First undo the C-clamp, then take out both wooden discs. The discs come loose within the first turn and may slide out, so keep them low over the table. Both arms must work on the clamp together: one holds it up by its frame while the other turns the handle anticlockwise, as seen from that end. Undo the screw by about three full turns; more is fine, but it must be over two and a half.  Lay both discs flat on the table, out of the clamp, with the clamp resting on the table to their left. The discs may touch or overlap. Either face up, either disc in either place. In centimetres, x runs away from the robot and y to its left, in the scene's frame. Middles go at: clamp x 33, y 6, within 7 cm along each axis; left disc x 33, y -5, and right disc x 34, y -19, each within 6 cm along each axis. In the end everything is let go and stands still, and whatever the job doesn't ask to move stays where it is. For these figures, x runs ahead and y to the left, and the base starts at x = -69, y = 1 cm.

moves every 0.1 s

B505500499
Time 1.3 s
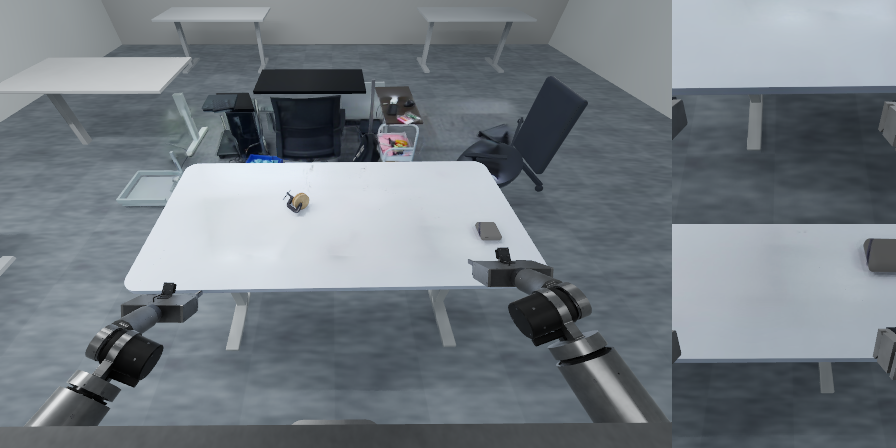C547 R606668370499566575600499502078e614636253 L394690358499568573600501500078e389639239 E500547

B510500500
B515499500
B518499500
B520499500
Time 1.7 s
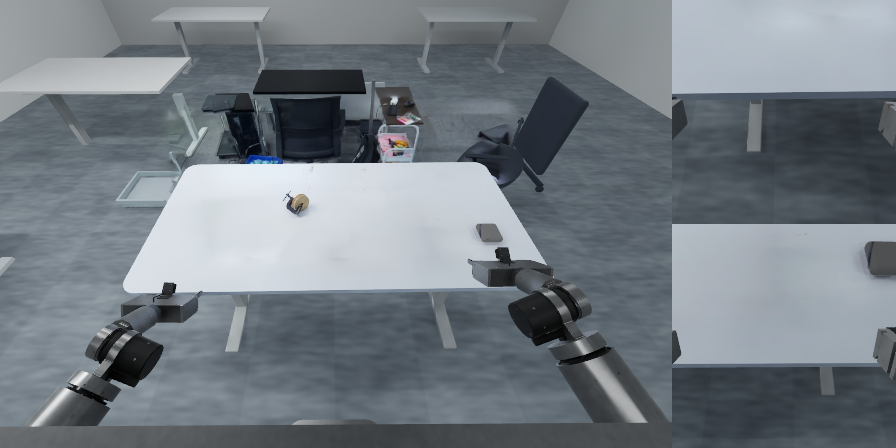C547 R607668366500566576600499501078e615636249 L395691355499568573600501500078e390639235 E500547

B520499500
B520499500
B521498500
B521498500
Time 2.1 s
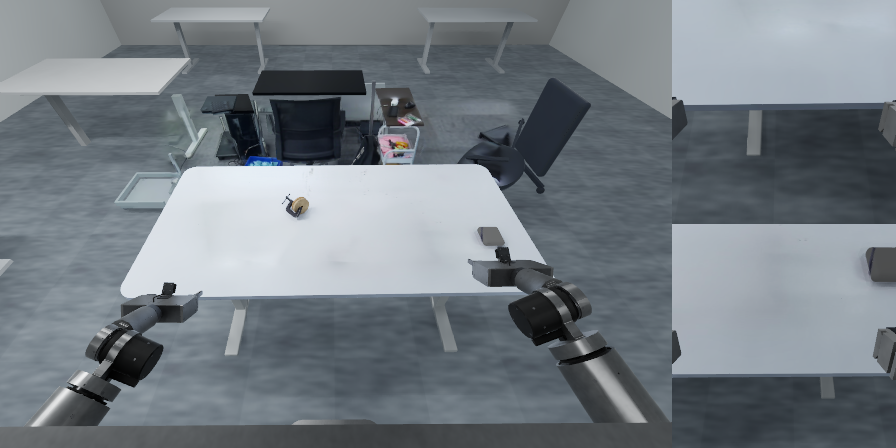C548 R604666370499566576600499502078e613634252 L392689356499568573600501501078e388637237 E500547

B521498500
B521498500
B520498500
B520498500
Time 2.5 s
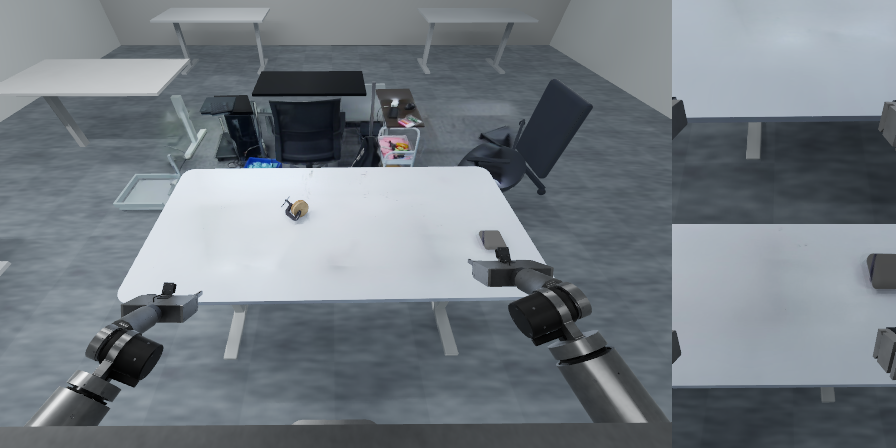C548 R605665369499566576600499502078e614633251 L393688356499568573600501500078e389636237 E500547

B520498500
B520498500
B521498500
B521498500
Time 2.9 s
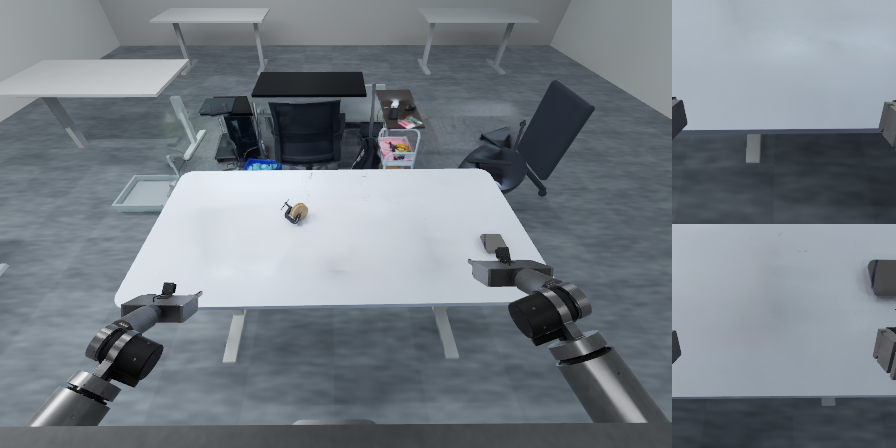C547 R604664371500566576600499500078e611632253 L391687360500568573600501499078e386635241 E500547

B521498500
B521498500
B520497500
B520497500
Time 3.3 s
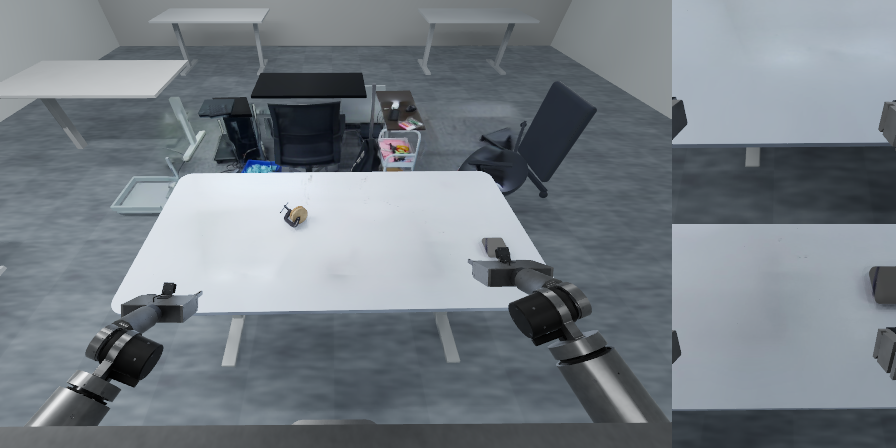C548 R605666369499566576600499501078e614634252 L393688357499568573600501500078e389637238 E500547

B520497500
B520498500
B520498500
B521498500
